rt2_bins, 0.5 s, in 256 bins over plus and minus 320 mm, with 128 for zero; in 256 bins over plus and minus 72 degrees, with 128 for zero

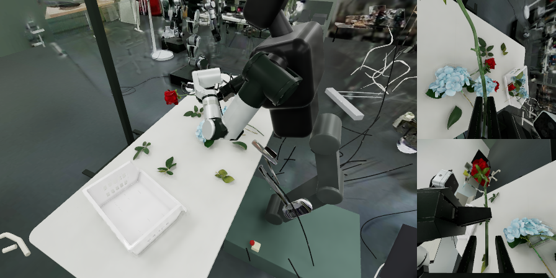R 323 -56 273, 59 69 -41, 22 -63 -74, 31. L 371 -43 283, 33 -54 -77, 10 -79 60, 6. Camera -157 845 880, 38 -65 -66, -87 -50 -1

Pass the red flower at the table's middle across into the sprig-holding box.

0 128 128 128 128 128 128 255 128 128 128 128 128 128 255
